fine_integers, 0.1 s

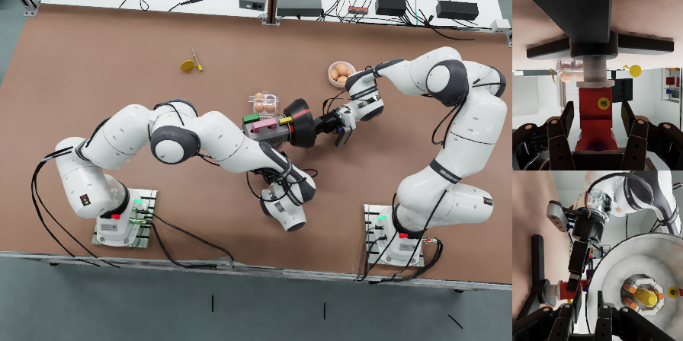R 291 -134 125, -54 84 9, 8 -5 100, 25. L 243 -5 91, 90 33 -28, -34 94 3, 60. Camera -302 10 1276, 36 1 -93, 6 -100 1
29148,-13359,12546,4943,-17950,-19429,2464,24276,-502,9093,-2973,18363,2705,6014

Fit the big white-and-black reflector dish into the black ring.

29359,-13352,12542,4975,-17956,-19450,2473,24252,-572,9556,-3065,18269,2624,6027
